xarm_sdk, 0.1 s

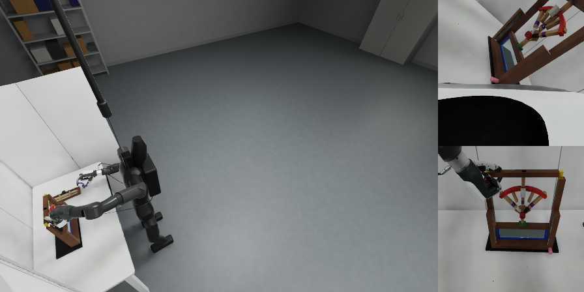R 405 -261 164, 54 80 -26, 67 -21 72, 44, tips -61 120 175, -55 187 167, -41 122 106, -58 127 97, -85 124 93. L 583 86 359, 69 -73 -2, 1 3 -100, 17, tips -6 134 183, -6 171 179, 5 124 115, 24 130 113, 45 130 116. Camera -29 1224 1692, -37 -59 -72, -84 53 0
right.set_servo_cartesian([404.5, -260.7, 164.0, 110.1, -40.3, 132.9])
right.set_gripper_position(388)
right.move_thumb(-61.0, 120.0, 174.9)
right.move_index(-55.1, 186.9, 166.8)
right.move_middle(-40.7, 121.9, 105.7)
right.move_ring(-58.5, 127.2, 97.2)
right.move_little(-85.2, 123.8, 92.6)
left.set_servo_cartesian([582.6, 86.4, 359.2, -90.9, 2.0, -136.7])
left.set_gripper_position(150)
left.move_thumb(-6.2, 133.7, 183.3)
left.move_index(-5.8, 171.1, 178.8)
left.move_middle(4.7, 123.7, 114.6)
left.move_ring(23.5, 129.6, 112.7)
left.move_little(44.6, 130.3, 116.5)

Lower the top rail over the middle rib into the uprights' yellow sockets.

right.set_servo_cartesian([404.5, -260.7, 164.0, 110.2, -40.2, 132.9])
right.set_gripper_position(443)
right.move_index(-55.0, 186.3, 166.8)
left.set_servo_cartesian([581.5, 86.0, 359.8, -91.0, 2.2, -137.2])
left.set_gripper_position(0)
left.move_thumb(-6.2, 133.3, 183.5)
left.move_index(-5.8, 170.9, 178.8)
